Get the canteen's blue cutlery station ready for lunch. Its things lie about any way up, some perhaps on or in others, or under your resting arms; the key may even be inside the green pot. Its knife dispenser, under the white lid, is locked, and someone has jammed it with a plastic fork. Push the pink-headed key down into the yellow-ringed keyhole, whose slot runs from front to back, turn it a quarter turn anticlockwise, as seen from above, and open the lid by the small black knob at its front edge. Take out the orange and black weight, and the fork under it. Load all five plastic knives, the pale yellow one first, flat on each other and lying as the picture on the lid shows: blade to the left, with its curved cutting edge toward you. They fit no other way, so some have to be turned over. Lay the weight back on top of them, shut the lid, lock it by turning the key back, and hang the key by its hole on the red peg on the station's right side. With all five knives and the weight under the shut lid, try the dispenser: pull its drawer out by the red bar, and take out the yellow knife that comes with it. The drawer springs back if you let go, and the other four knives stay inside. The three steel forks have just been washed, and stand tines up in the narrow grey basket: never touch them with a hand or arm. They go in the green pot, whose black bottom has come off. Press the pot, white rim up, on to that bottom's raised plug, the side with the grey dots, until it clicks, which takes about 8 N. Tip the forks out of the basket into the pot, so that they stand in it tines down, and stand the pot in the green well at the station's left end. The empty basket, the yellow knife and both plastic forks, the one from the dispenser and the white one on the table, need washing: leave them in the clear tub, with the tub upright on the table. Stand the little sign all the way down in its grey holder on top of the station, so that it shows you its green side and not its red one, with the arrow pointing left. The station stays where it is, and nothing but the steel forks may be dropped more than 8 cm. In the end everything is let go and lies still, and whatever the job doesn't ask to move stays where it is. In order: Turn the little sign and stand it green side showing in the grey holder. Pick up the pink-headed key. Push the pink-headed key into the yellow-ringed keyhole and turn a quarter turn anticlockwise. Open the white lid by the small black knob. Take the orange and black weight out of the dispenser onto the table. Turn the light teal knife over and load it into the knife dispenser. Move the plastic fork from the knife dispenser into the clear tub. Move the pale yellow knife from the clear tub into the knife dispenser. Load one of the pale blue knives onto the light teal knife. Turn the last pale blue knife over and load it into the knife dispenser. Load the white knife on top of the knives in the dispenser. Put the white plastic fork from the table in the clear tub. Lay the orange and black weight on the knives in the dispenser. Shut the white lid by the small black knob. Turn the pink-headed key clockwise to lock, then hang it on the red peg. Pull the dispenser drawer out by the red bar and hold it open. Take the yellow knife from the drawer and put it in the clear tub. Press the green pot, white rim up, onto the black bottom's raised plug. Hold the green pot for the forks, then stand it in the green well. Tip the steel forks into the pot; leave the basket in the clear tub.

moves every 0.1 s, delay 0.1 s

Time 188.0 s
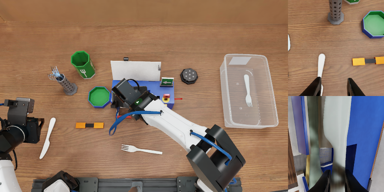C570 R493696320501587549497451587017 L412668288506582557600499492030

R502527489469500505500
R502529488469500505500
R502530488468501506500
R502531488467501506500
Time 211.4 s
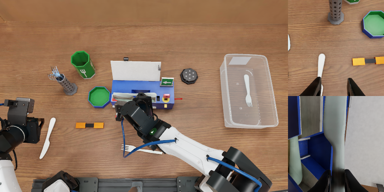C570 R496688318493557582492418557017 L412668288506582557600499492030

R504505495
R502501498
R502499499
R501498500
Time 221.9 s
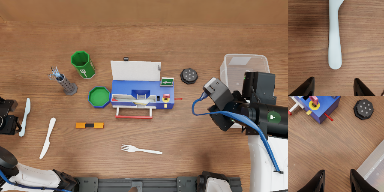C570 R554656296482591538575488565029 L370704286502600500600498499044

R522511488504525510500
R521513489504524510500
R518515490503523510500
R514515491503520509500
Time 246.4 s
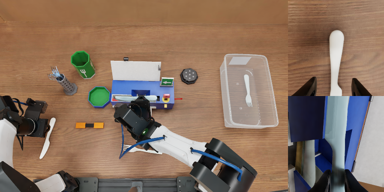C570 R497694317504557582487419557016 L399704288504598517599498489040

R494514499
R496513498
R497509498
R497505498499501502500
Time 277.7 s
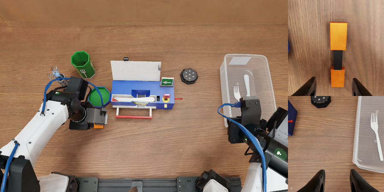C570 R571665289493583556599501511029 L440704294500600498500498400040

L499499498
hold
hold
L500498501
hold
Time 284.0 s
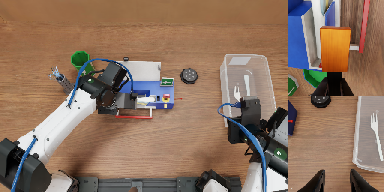C570 R571665289493583556599501511029 L469689311501598518496518402014

L538481526511497499500
L540485527512497499500
L539488526512497499500
L526488519509497499500
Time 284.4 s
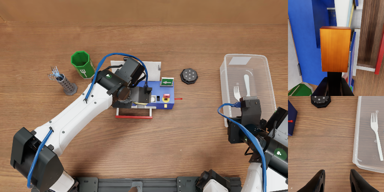C570 R571665289493583556599501511029 L482687318501596526495526404014

L522492516508497499500
L521495515509497498500
L524497514509498498500
L520497511507498499500
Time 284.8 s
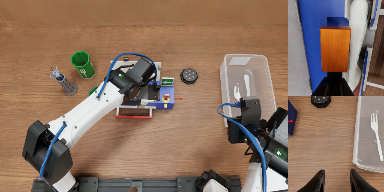C570 R571665289493583556599501511029 L488689322500595532496532405014

L513497507506498499500
L509495504505498498500
L506495500504498498500
L503499497503498499500
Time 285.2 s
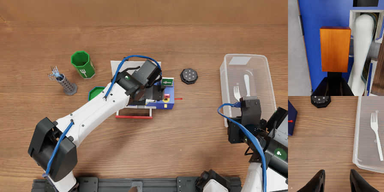C570 R571665289493583556599501511029 L492691323501594535496535406014

L502501495
L502500494
L502497495503499499500
L502493497503499499500
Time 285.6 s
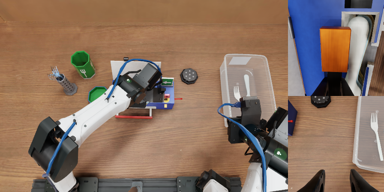C570 R571665289493583556599501511029 L492695322500594534497534406014

L502490499503499499500
L503488500504499498500
L503488500504499498500
L503488500503499499500
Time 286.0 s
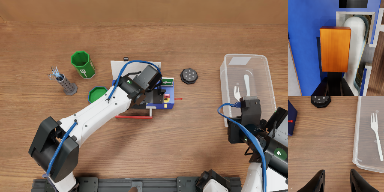C570 R571665289493583556599501511029 L492696322500594534496534406014

L502487500503499499500
L502487500503499498500
L502487501503499498500
L501489501503499498500
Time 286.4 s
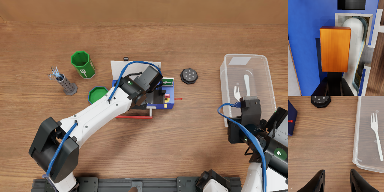C570 R571665289493583556599501511029 L492695321500594535497535406014

L501492501
L501496501
hold
hold
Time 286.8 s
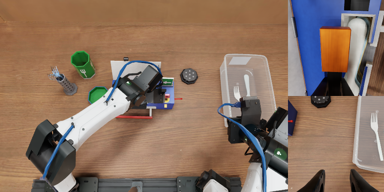C570 R571665289493583556599501511029 L492693321501593537498537407014

hold
L501503497500500502500
L502506494500499504500
L501510492500499503500
L500513493
L497516493
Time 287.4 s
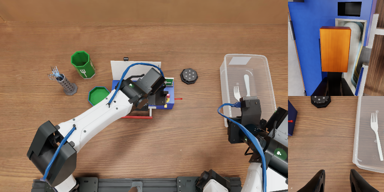C570 R571665289493583556599501511029 L494693320499592538497538408014

L495518491498499502500
L496514493
L496512494
L497512495
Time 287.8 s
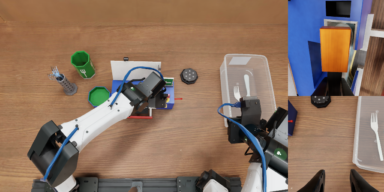C570 R571665289493583556599501511029 L494696318498593538498538407014

L496513496494500502500
L496512497488500502500
L498511500481500501500
L502515502475501500500
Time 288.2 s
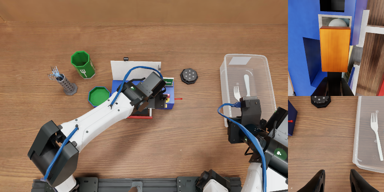C570 R571665289493583556599501511029 L492696317496594533498533406014

L503519505473501500500
L504519505472501499500
L506517504480502497500
L507516503488502496500
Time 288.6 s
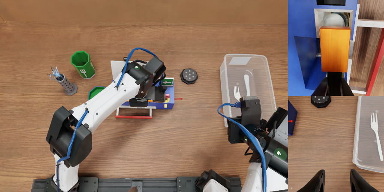C570 R571665289493583556599501511029 L492696318493599508499508400014

L504514499493502497500
L502514499494502499500
L500515499495502500500
L500515500495502500500
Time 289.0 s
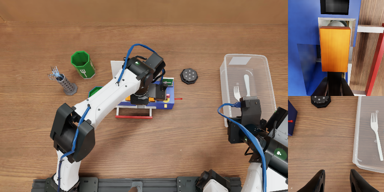C570 R571665289493583556599501511029 L493697318496600504499504400014

L499513500496501500500
L499508501
L500503501
hold
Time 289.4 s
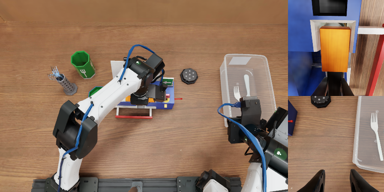C570 R571665289493583556599501511029 L493700317496600500498500400014

hold
hold
L500501501500500500517
L500500501500500500517
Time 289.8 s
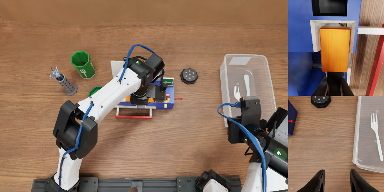C570 R571665289493583556599501511029 L493700318496600500497500400017

L500500500500500500510
hold
hold
hold
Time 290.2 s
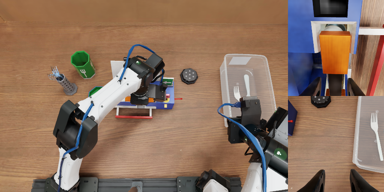C570 R571665289493583556599501511029 L493700318496600500497500400030

L499484500
L499467500500498500500
L499461504503494497500
L499465507506489494500
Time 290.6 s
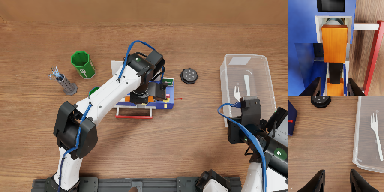C570 R571665289493583556599501511029 L493694318496600500497500400030

L495473506507483492500
L493471507509478490500
L492468506511475488500
L490470503510474488500
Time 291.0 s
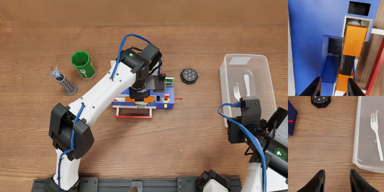C570 R571665289493583556599501511029 L493689322503600507512506401030

L490474501509474489500
L489477501508474489500
L489477501508474489500
L488477502508473489500
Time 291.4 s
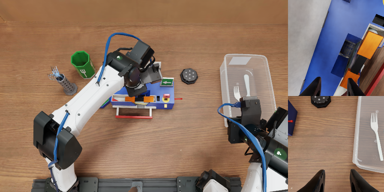C570 R571665289493583556599501511029 L491684326512597520536514408030

L487476502509473489500
L486477503509473489500
L485477503509472490505
L484478504509472490505
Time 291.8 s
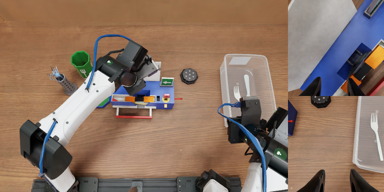C570 R571665289493583556599501511029 L491679328518593532559516421031

L484478504509472490500
L483478504509472490500
L483478505510472490500
L482478505510471489500
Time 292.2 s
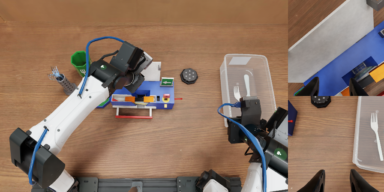C570 R571665289493583556599501511029 L489674332519588544578515439035

L482479504510471489500
L482479504510471489500
L482478504510471489500
L483478503510472489500
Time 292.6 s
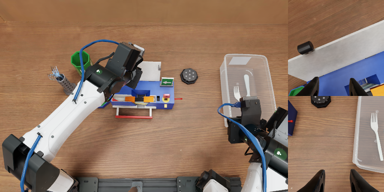C570 R571665289493583556599501511029 L487670335516582556590511459035

L484479503510473489500
L484480503511473490500
L487488503508479493500
L490494501506486496500
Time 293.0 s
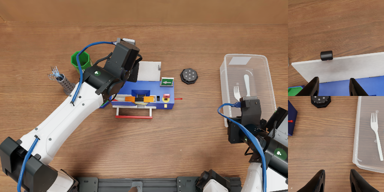C570 R571665289493583556599501511029 L483665340508574567599502486035

L492498501504492498500
L493502500502494499500
L494505500501495500500
L494507501501495501500
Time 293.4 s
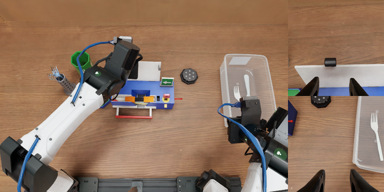C570 R571665289493583556599501511029 L483663342506571570600498493035

L494509502501496501500
L493511500500496502500
L492512498499496502500
L492510497498496502500
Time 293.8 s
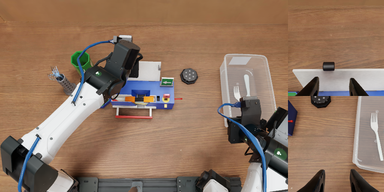C570 R571665289493583556599501511029 L484663343507570571600497493035

L492509497499496502500
L493509498499496502500
L493508497499497502500
L494506498499497502500
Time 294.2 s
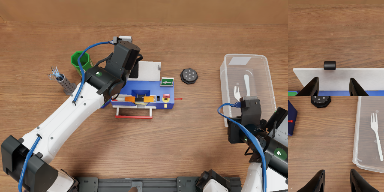C570 R571665289493583556599501511029 L483664343506570571600498494035

L496503498
L497501499
L498502499
hold
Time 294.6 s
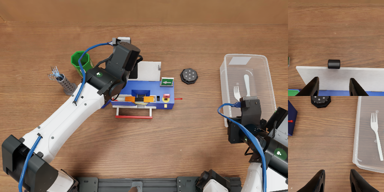C570 R571665289493583556599501511029 L482665343503570571600499497035

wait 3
L500504504
L500509509
L499513513
L500515513
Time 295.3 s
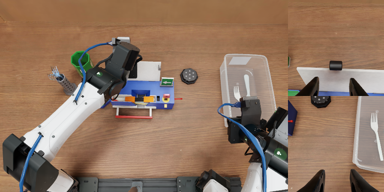C570 R571665289493583556599501511029 L481666344503570571600499498035

L501512510
L503507506
L504506505
L504506506
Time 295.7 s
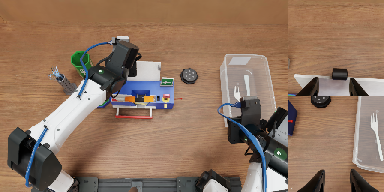C570 R571665289493583556599501511029 L480670347501570571600499500035

L503508507
L503509508
L503508507
L504506504
